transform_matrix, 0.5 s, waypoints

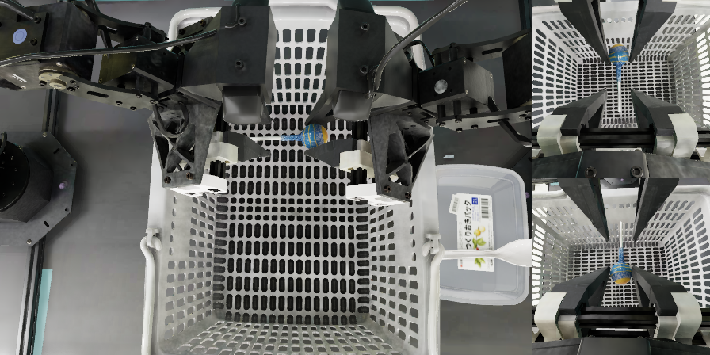R -8 -36 344, 3 69 -73, 100 -4 1, 25. L -7 20 338, -1 -58 -81, -100 2 0, 31. Camera -163 -14 793, 24 6 -97, 3 -100 -5
right matrix: 0.023 0.999 0.031 -0.008 0.726 -0.038 0.687 -0.036 0.687 0.007 -0.726 0.344; gripper: 0.025
left matrix: -0.016 -1.000 -0.012 -0.007 -0.811 0.020 -0.585 0.020 0.585 0.000 -0.811 0.338; gripper: 0.031

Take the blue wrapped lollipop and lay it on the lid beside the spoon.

right matrix: 0.023 0.999 0.028 -0.009 0.719 -0.036 0.694 -0.050 0.694 0.004 -0.720 0.349; gripper: 0.000
left matrix: -0.018 -1.000 -0.010 -0.006 -0.812 0.021 -0.583 0.051 0.583 -0.003 -0.813 0.368; gripper: 0.037
